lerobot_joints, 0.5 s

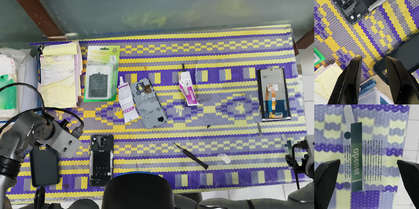R joints -17 -93 79 39 99 -6 44, 128 -454 24, 39 3 -92, 6 -100 0, 68. L joints -86 103 -81 -14 -14 -18 -78, 203 233 120, -8 -11 -99, -81 59 0, 28. Camera 109 -22 937, 21 -1 -98, -4 -100 0
{"right_j1.pos": -16.9, "right_j2.pos": -93.0, "right_j3.pos": 78.7, "right_j4.pos": 39.0, "right_j5.pos": 98.5, "right_j6.pos": -6.0, "right_j7.pos": 44.2, "right_grip.pos": 83, "left_j1.pos": -86.1, "left_j2.pos": 102.9, "left_j3.pos": -81.2, "left_j4.pos": -13.5, "left_j5.pos": -14.1, "left_j6.pos": -17.7, "left_j7.pos": -77.7, "left_grip.pos": 35}

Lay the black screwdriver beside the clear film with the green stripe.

{"right_j1.pos": -16.8, "right_j2.pos": -103.8, "right_j3.pos": 78.1, "right_j4.pos": 20.4, "right_j5.pos": 97.8, "right_j6.pos": -8.6, "right_j7.pos": 37.5, "right_grip.pos": 77, "left_j1.pos": -86.1, "left_j2.pos": 102.9, "left_j3.pos": -81.2, "left_j4.pos": -13.5, "left_j5.pos": -14.1, "left_j6.pos": -17.7, "left_j7.pos": -77.7, "left_grip.pos": 36}
